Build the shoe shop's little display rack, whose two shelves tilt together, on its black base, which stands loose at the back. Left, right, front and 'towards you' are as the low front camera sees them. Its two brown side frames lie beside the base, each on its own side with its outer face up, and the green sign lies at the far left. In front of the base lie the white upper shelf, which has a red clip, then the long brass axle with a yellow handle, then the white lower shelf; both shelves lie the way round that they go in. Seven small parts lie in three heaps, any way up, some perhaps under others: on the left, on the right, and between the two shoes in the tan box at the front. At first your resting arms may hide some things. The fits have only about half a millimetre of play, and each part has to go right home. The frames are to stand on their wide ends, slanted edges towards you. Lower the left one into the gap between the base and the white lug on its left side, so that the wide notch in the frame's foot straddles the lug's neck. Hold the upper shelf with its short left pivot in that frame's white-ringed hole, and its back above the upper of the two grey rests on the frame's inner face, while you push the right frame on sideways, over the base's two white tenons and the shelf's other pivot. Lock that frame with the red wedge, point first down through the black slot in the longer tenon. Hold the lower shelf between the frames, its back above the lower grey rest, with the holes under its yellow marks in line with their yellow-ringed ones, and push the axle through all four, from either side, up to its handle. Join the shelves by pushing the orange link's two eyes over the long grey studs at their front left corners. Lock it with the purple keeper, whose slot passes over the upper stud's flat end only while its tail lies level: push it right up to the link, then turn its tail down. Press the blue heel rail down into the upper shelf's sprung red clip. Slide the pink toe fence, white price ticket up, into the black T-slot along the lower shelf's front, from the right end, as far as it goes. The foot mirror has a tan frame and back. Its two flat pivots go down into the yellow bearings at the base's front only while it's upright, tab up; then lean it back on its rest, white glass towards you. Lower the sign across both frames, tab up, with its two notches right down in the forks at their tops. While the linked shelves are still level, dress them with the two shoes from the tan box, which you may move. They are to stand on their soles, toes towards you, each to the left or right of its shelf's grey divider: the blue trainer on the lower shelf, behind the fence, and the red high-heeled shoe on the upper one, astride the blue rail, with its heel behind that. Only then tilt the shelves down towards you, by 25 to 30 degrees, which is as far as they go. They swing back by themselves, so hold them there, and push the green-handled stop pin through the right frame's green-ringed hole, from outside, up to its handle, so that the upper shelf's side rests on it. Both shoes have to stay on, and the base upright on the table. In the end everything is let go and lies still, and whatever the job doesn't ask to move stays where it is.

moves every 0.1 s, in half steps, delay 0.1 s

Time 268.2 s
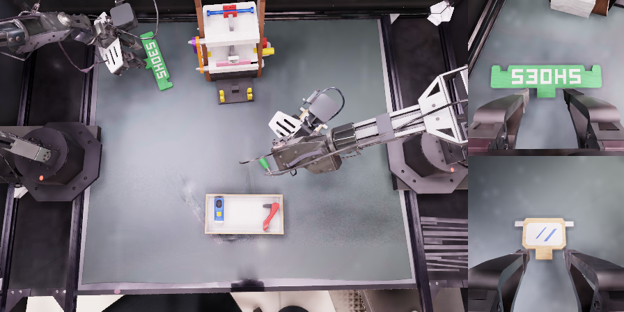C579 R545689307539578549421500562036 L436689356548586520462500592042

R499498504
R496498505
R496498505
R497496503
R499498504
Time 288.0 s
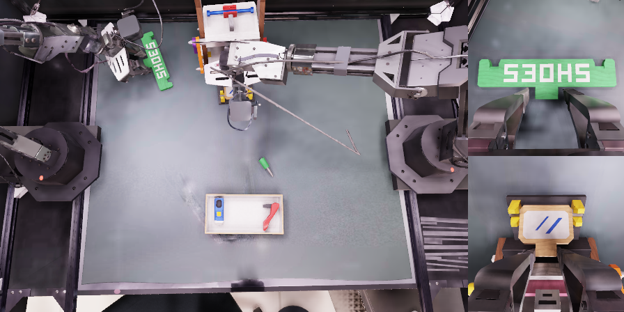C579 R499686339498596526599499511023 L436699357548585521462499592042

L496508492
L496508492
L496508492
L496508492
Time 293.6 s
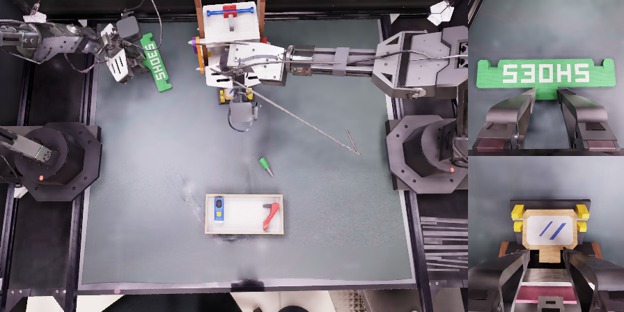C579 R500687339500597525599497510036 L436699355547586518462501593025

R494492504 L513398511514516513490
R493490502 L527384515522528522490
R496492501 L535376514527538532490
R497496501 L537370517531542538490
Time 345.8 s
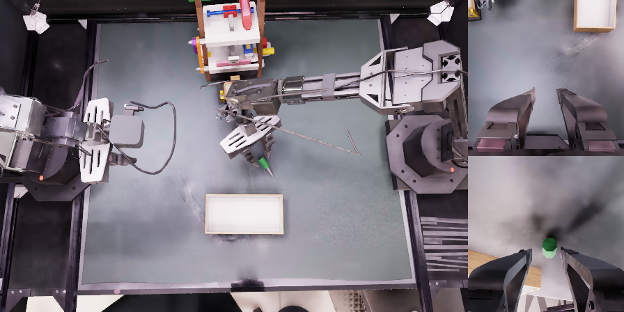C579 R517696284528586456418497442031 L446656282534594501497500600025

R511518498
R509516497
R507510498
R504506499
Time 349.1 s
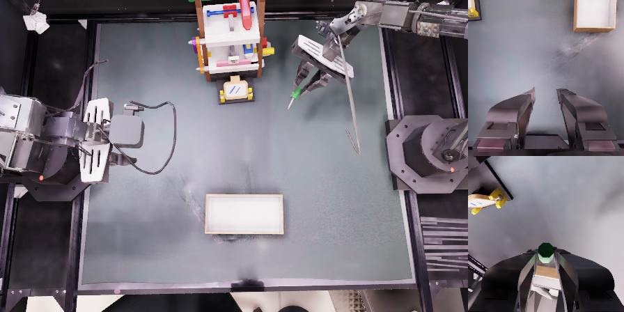C579 R536675327452582468415465539016 L446656282534594501497500600025

R510462647501588528490
R503462649501588528490
R497464653501588528490
R487468639502578526490
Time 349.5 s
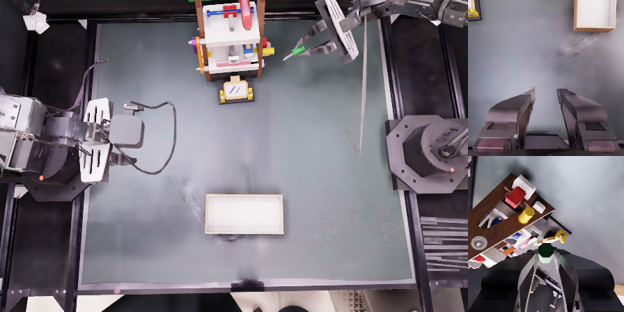C579 R536668352430572501453453574016 L446656282534594501497500600025

R478474628501568522490
R465484592501546515490
R456492557501526509490
R459498528501510504490
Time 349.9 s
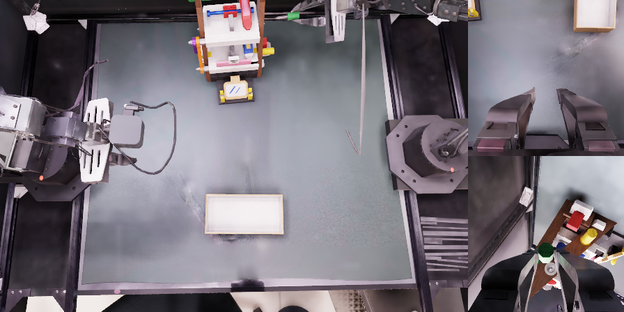C579 R532665371427563527487449585016 L446656282534594501497500600025

R467498516
R483498513
R492494512
R495494509
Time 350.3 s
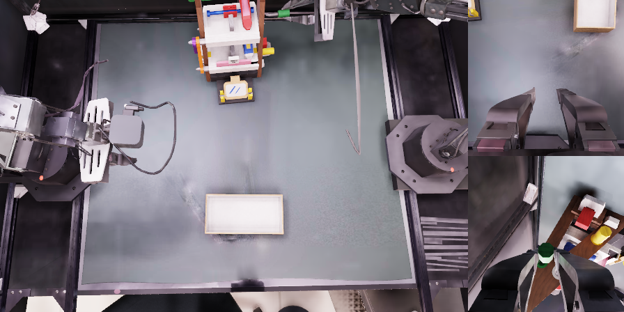C579 R527666373427563528490450586015 L446656282534594501497500600025

R495494509
R495494509
R497496509
R497496508
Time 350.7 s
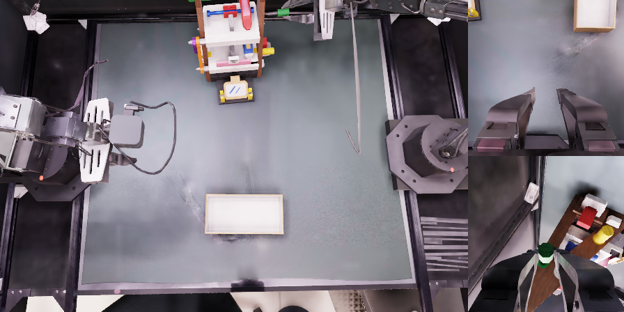C579 R527665373427562529490449586015 L446656282534594501497500600025

R499496504
hold
hold
hold
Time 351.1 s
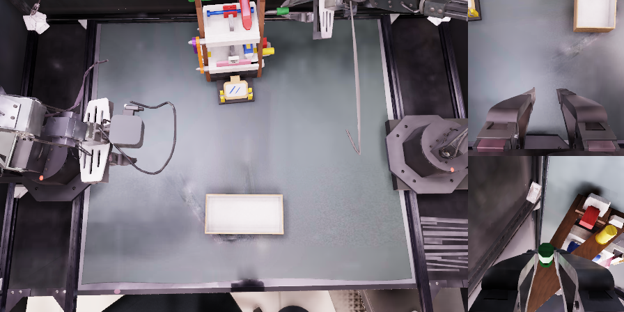C579 R527665374427562529491449586015 L446656282534594501497500600025

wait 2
L507500511503490499474
L515498524505482497474
L535496552509466492487
L550492576512450489500
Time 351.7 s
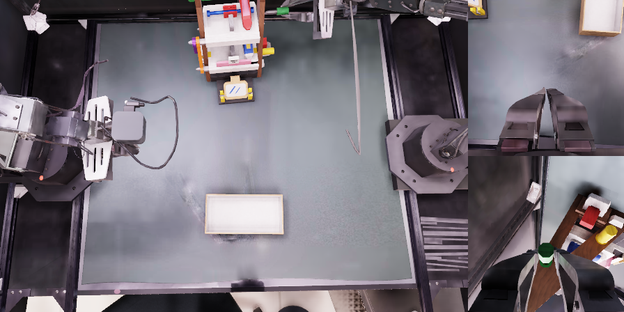C579 R527665374427562529491449585015 L448656285534594505489499599000

L559490594515440486500
L564490600517438487500
L567488603518436485500
L564488604518436485500
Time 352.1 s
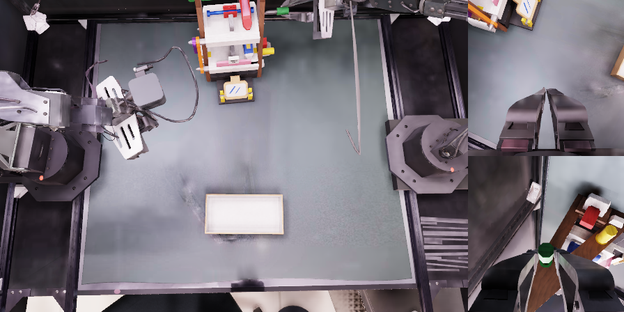C579 R527665374427562529491449585015 L458656300535590525452494588000

L564486604518438485500
L565484602520438486500
L562484603519436487500
L562482603519436487500
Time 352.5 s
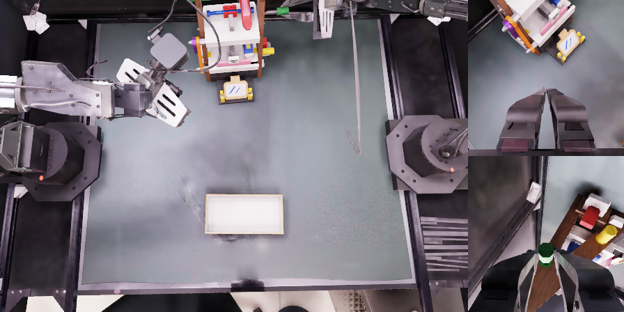C579 R527665374427562529491449585015 L470655318526584547420492560000

L560482603519436487500
L558482604519436487500
L557482601519436487500
L557480601519436487500
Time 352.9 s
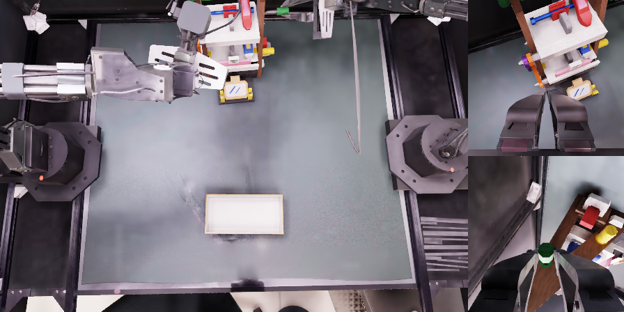C579 R526665374427562529491449585016 L481654336509578562403494522000

L543488586516448489500
L533496572514462490500
L516506554509478492500
L504514539506490496500
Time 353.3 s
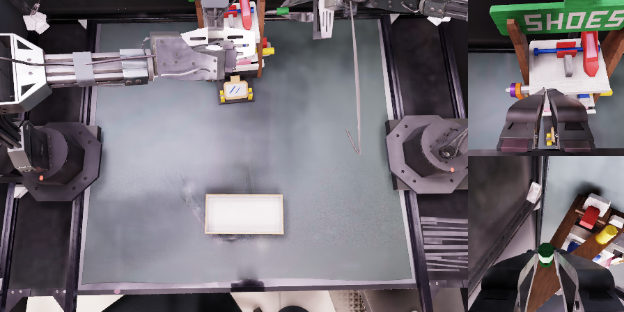C579 R526665374427562529491449585016 L489656351493573568400499492000

L498508525
L499502516
L497496508
L497490503
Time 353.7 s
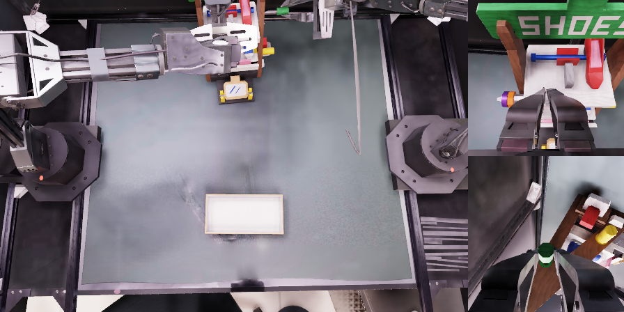C579 R526665374427562529491449585016 L489659355492572568401500489000

L496488501
L496488499
L496488501
L496488501
L496490499
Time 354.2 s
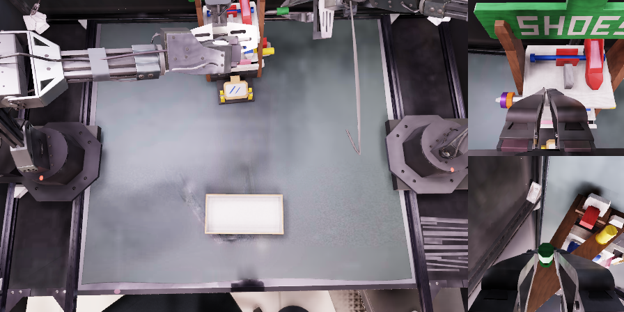C579 R526665374427562529491449585016 L489660356492572569401500489000

L496488499
L498488499
L501490498
L500494500
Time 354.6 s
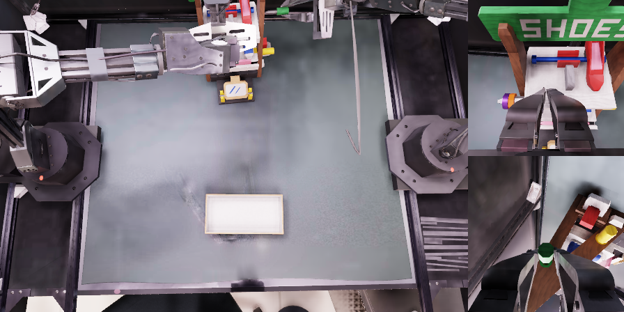C579 R526665374427562529491449585016 L489659356492572569401500489000

hold
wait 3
L500504500
L500512500
L500518500
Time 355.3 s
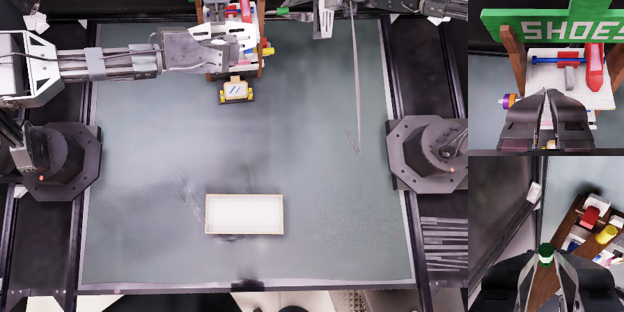C579 R526665374427562529491449585016 L489658356493572569401501489000

L500522500
L501522498
L501522496
L502522494
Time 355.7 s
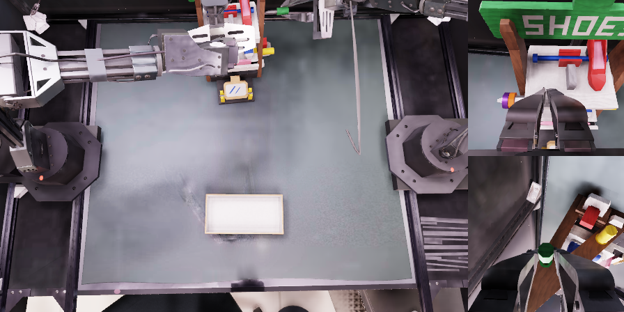C579 R526665374427562529491449585016 L488660356493572570401502488000

L503526492
L504526493
L505528491
L503528492
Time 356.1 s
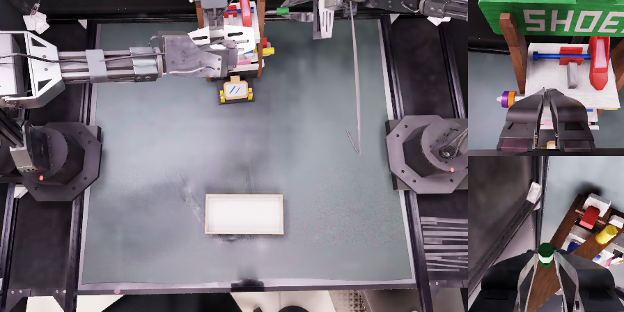C579 R526665374427562529491449586016 L488661355493571570401502488000

L503530491
L503530491
L503532491
L503532492498502506500
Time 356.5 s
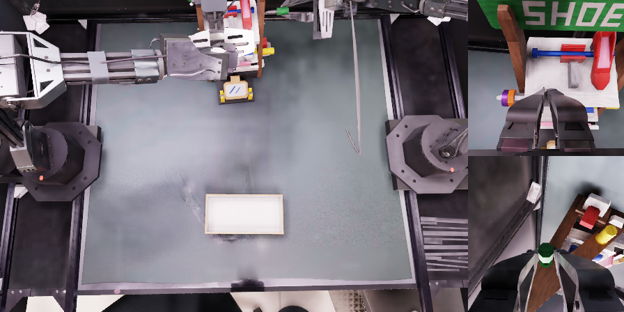C579 R526665374427562529491449586016 L488663355493571570401503488000

L504532493498502506500
L503530492
L502526494
L502524494
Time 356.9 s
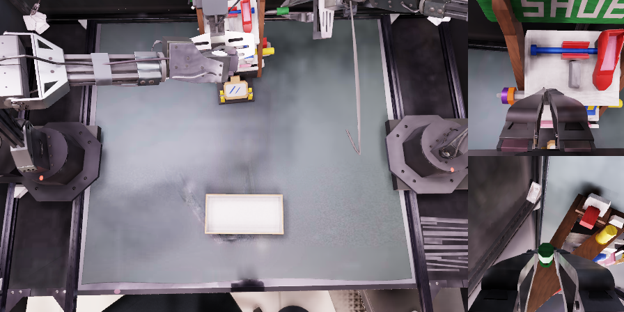C579 R526665374427562529491449586016 L488665355493571570401502488000

L504520495
L501518496
L503520492
L502518494
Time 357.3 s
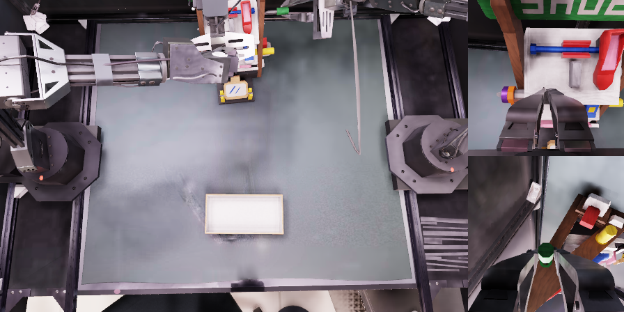C579 R526665374427562529491449586016 L489666355493571570401501488000

L501512496
L501510498
L501508498
L498508499
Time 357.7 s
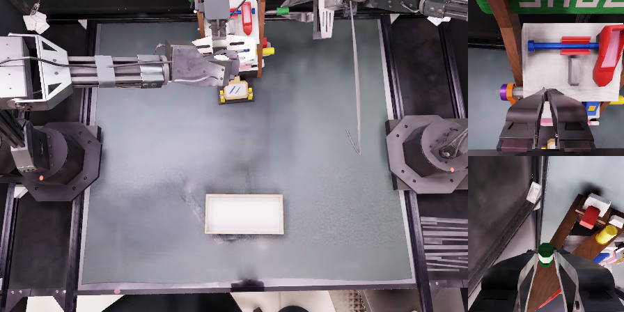C579 R526665374427562529491449586016 L489667354493571570401501489000

L497508501
L497506501
L497506501
L497506501
L497506501
L497506501
L497506501
L499506502
L497506501
L497506501
R501500498 L497506501
L497506501
R497500497 L499506502
R491500495501500498490 L499506502
R483500494 L497506501
R477498492 L499506502
R479498493 L497506501
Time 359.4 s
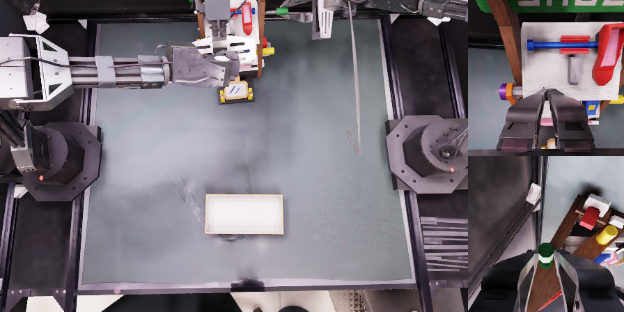C579 R526665374428563530491449586016 L489667354493571570401500489000

R480496496 L497506501
R478496497 L497506501
R479496495 L497506501
R481496494 L499506502
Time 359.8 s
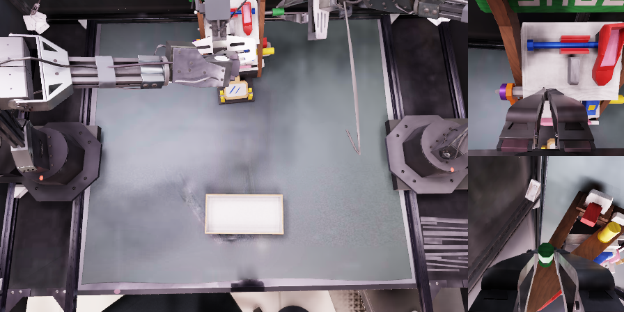C579 R523665373428563530491449586016 L489667354493571570401500489000

R482496496 L499506502
R487496496 L497506501
R489496494 L497506501
R491498495 L497506501
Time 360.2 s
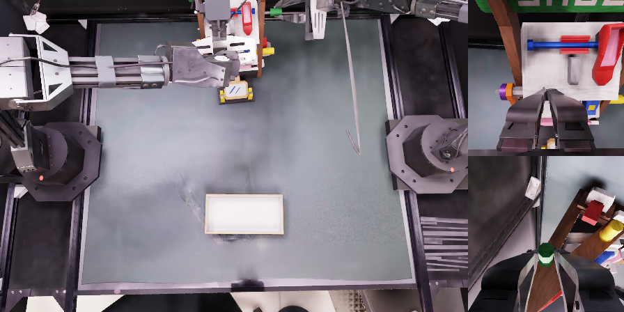C579 R522665373428563530491449586016 L489667354493571570401500489000

R491496495 L497506501
R491498495 L500506500
R491496495 L497506501
R493498496 L497506501
R494496494 L499506502
R496498494 L497506501
R495498496 L497506501
R495498496 L497506501
R497498497 L499506502
R497496497 L497506501
R497498497 L497506501
L497506501
L497506501
L497506501
L497506501
L497506501
L497506501
L497506501
L497506501
L497506501
L497506503
R498498499 L497506503
R496498499 L497506501
R490500499 L497506503
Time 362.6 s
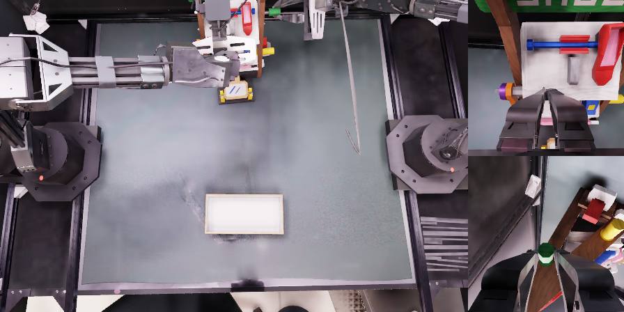C579 R521665373428563530491449585016 L489667354493571570401500489000

R484498497 L497506503
R486498497 L497506501
R484498497 L497506501
R482498496 L497506501
